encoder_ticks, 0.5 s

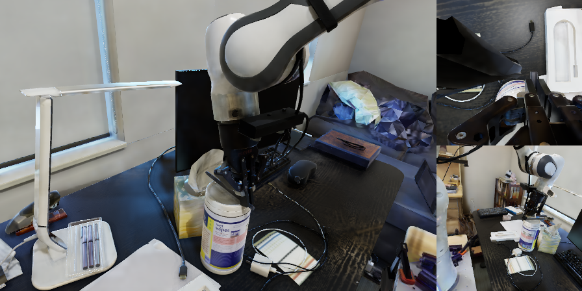R joints 16 7 -4 -126 10 116 20, 444 129 222, -33 7 -94, 21 98 0, 9. Camera 238 546 575, 51 -73 -46, -79 -60 8
2233,2129,2000,614,2157,3366,2272,9

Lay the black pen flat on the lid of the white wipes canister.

2234,2127,2000,607,2158,3372,2273,32
